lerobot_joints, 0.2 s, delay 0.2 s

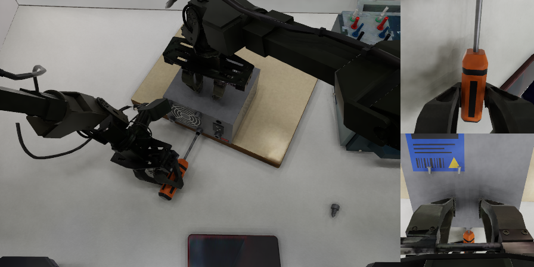R joints 36 32 -8 -1 66 62, 388 6 124, 2 2 -100, -43 -90 -2, 28. L joints -19 25 40 -56 45 51, 235 78 40, -25 -54 -80, -33 -73 60, 24. Camera 22 -6 677, 44 4 -89, 2 -100 -4
{"right_j1.pos": 35.8, "right_j2.pos": 31.6, "right_j3.pos": -8.4, "right_j4.pos": -0.7, "right_j5.pos": 66.1, "right_j6.pos": 62.0, "right_grip.pos": 40, "left_j1.pos": -18.9, "left_j2.pos": 24.7, "left_j3.pos": 39.9, "left_j4.pos": -55.6, "left_j5.pos": 45.4, "left_j6.pos": 50.8, "left_grip.pos": 33}

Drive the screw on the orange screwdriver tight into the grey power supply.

{"right_j1.pos": 36.6, "right_j2.pos": 32.9, "right_j3.pos": -8.0, "right_j4.pos": -0.6, "right_j5.pos": 66.3, "right_j6.pos": 62.5, "right_grip.pos": 42, "left_j1.pos": -31.7, "left_j2.pos": 18.0, "left_j3.pos": 40.2, "left_j4.pos": -29.5, "left_j5.pos": 32.7, "left_j6.pos": 16.1, "left_grip.pos": 0}
